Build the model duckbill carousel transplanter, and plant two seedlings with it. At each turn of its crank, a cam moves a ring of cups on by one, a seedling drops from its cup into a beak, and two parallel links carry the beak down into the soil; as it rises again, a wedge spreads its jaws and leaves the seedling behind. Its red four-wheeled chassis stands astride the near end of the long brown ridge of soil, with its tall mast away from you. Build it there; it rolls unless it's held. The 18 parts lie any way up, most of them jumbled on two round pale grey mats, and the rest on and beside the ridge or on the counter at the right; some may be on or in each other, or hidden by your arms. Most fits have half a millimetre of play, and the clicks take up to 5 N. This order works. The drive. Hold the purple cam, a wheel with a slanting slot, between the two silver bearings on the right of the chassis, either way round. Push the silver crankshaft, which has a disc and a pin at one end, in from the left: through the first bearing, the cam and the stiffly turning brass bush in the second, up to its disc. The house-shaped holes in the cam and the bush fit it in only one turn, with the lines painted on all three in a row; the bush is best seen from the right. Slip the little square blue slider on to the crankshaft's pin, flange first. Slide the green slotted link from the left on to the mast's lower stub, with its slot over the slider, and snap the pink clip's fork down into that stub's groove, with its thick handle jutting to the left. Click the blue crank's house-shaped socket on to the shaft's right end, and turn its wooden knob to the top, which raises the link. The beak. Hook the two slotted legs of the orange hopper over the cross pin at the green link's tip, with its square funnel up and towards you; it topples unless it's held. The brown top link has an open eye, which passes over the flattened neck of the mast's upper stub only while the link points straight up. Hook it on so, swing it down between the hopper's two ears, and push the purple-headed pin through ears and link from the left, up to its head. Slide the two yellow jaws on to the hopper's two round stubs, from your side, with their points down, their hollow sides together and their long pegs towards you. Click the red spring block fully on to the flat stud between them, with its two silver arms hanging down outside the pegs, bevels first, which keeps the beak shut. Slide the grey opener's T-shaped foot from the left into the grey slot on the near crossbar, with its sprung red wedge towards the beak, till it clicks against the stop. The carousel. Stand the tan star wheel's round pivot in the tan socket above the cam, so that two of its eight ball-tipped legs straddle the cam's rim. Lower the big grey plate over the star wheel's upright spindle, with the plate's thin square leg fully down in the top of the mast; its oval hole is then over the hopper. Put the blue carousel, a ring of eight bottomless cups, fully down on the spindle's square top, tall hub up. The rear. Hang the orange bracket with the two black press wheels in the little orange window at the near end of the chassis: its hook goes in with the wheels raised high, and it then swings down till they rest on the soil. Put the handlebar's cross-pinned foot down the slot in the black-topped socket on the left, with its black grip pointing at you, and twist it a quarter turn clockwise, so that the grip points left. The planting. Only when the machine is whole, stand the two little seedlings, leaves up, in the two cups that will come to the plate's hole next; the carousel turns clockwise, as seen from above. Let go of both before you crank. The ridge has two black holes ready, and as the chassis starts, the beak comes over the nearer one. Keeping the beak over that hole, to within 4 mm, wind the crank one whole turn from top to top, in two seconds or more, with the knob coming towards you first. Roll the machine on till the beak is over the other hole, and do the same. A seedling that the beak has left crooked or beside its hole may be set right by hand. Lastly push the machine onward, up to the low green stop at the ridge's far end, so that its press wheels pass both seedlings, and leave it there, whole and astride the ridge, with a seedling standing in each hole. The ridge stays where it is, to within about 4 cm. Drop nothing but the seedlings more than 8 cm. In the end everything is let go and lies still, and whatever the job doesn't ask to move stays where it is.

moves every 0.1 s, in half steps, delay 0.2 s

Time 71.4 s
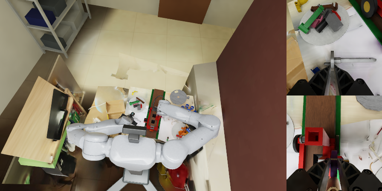C561 R541815386505596527598500480011e600726327 L482830379515583553584518449005e398762326

L500510496
L501506497
L501504497
L501504497
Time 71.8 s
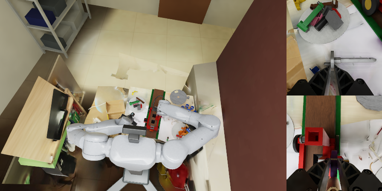C561 R541815386505596527598500480011e600726327 L481832379514584553584518449005e398762326

L501504497
L501504497
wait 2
L500504500
L500506500
L500508500
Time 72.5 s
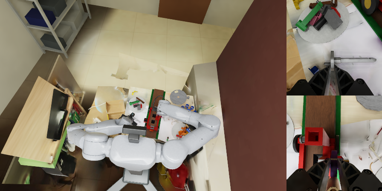C561 R541815386505596527598500480011e600726327 L482832378514584553584518449005e398762326

L499508498498498501496
L499506498
L500500500
hold
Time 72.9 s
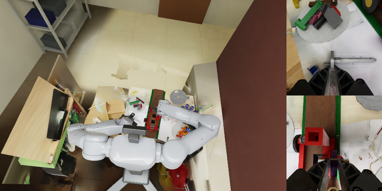C561 R541815386505596527598500480011e600726327 L482833378514584553584518450005e398762326

hold
hold
L500500500500500500514
L500500500500500500513
L500500500500500500509
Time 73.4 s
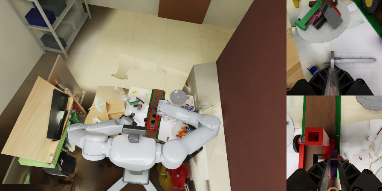C561 R541815386505596527598500480011e600726327 L482833378514584552585518450006e399763326

hold
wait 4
L499474494
L497450488
L498444496500512496500
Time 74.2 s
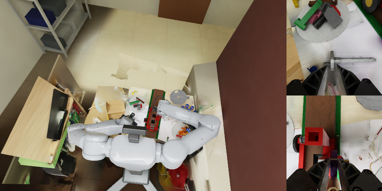C561 R541815386505596527598500480011e600726327 L482833378513584552585518450016e398762326

L498454505499522492500
L492474517497528493500
L490490517497532493500
L484500518497532493537
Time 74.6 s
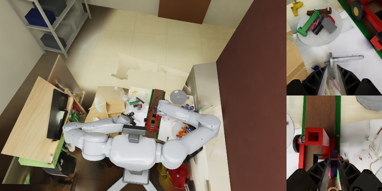C561 R541815386505596527598500480011e600726327 L483824376523585548579513440016e393756326

L485504515495534494537
L486504517495532494523
L486502517496532491505
L486502517494532492500
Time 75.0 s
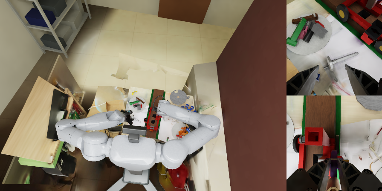C561 R541815386505596527598500480011e600726327 L482824378540584536561505421050e387747327

L486504517495532494500
L488502518496532491500
L488504516494532492500
L488504516495532494500
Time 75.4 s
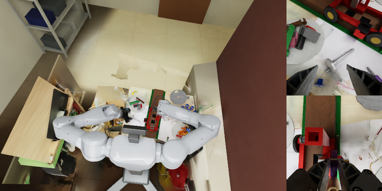C561 R541815386505596527598500480011e600726327 L481824380554582520539497408053e386741329

L494502516496532491500
L494502516496534491500
L494502516494532492500
L498500514498518495500
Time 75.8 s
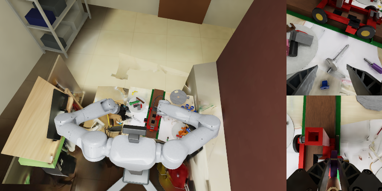C561 R541815386505596527598500480011e600726327 L480825381562578501514491401053e388740334

L497502512498516496500
L498502505496524495500
L497502512498520495500
L499500512498520495500
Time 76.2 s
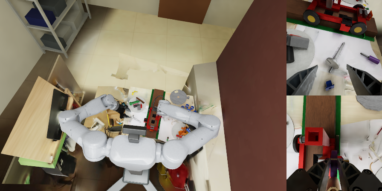C561 R541815386505596527598500480011e600726327 L479825383565575488496487401053e392741339

L497502508495524494500
L498502510497522493500
L496504511498522495500
L498502510496524495500
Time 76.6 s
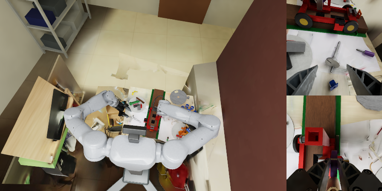C561 R541815386505596527598500480011e600726327 L479825384566571475479485403053e398743344

L499500512496522495500
L499502512497522493500
L498502510497522493500
L500502509496520495500
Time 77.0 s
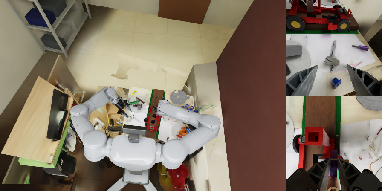C561 R541815386505596527598500480011e600726327 L478826385563567461462483409053e406745350

L501500508499512498500e534496522
L502500505e512490512
L497500503
hold
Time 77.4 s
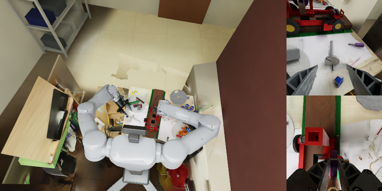C561 R541815386505596527598500480011e600726327 L478826386561564453451483414053e414746354

hold
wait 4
L505506496
L509512491500498500500
L512514488
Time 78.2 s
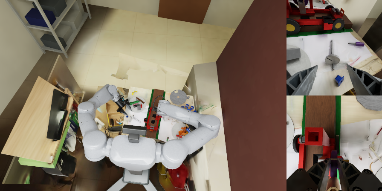C561 R541815386505596527598500480011e600726327 L478826386560564453451483414053e415746355

L510514487
L508512490
L507508490
L507508490e500490504
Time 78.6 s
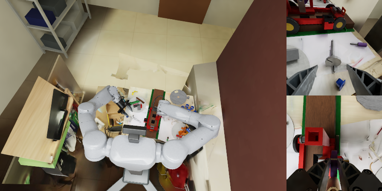C561 R541815386505596527598500480011e600726327 L479828385561565454452484414053e415746354

L507510492e501490506
L504508494
L506506495502500499500
L506506495
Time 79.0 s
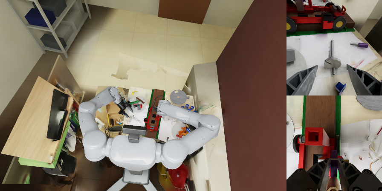C561 R541815386505596527598500480011e600726327 L481830383561564453452483414053e415746355

L503506492
L501508493
L503508492
L504508494
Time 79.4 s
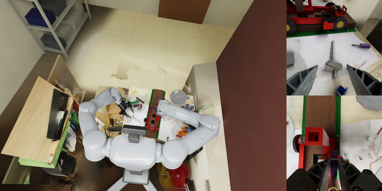C561 R541815386505596527598500480011e600726327 L482831383561565454452484414053e415746355

L506506493
L506506493e505492506
L504508494e505492506
L502506495
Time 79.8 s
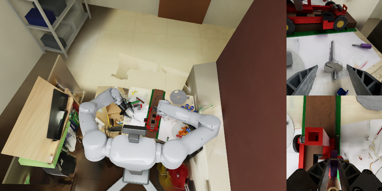C561 R541815386505596527598500480011e600726327 L483832382561564454452484414053e416746355

L505506496
L503504497
L503502497
L501502497498500501460
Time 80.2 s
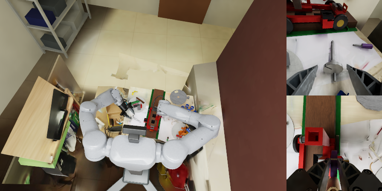C561 R541815386505596527598500480011e600726327 L484833382561565454452484414053e416745356

L501502497498500501460
L499502498500498500461
L499502498500498500464
L498502496500500500464
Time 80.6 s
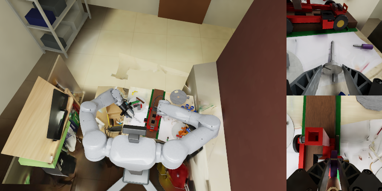C561 R541815386505596527598500480011e600726327 L484833381561564454452484414037e417746356

L498502496498500501464
L499502498
L497502499
hold
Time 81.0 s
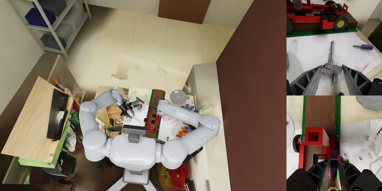C561 R541815386505596527598500480011e600726327 L484833381561564454452484414037e416746355

L500500500
L500472500
L501444502502500499490
L501420522514492487490
L503414536523482479490
